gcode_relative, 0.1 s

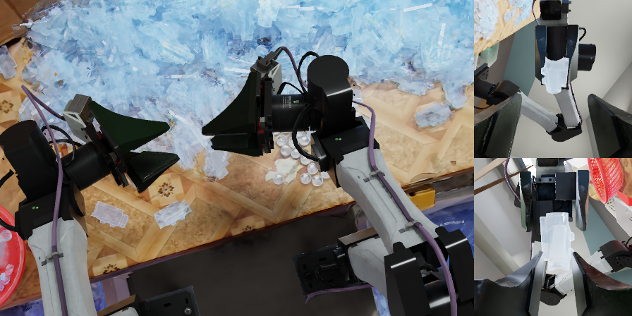R 251 -13 227, 27 95 -13, -41 0 -91, 32. L 259 62 225, 30 -94 -17, 40 -4 92, 77. Camera 61 4 1058, 17 -5 -98, -28 -96 0

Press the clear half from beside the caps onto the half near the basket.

T1 G91 G1 X0.0 Y0.0 Z0.0 A0.0 B0.0 C0.0 S21.9
T2 G91 G1 X0.7 Y-2.3 Z-1.0 A0.0 B0.0 C0.0 S76.4
